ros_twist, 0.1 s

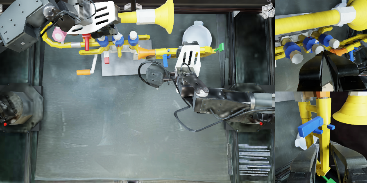R 171 -151 260, 70 4 -71, 71 2 70, 18. L 214 51 308, 12 -51 -85, 3 -86 52, 0. Camera 1 -5 857, 8 -2 -100, 0 -100 2

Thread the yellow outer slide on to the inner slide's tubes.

right_twist: {linear: {x: -0.004, y: 0.025, z: 0.004}, angular: {x: 0.00, y: 0.00, z: 0.00}}
right_gripper: {position: 0.000}
left_twist: {linear: {x: 0.000, y: 0.000, z: 0.000}, angular: {x: 0.00, y: 0.00, z: 0.00}}
left_gripper: {position: 0.000}
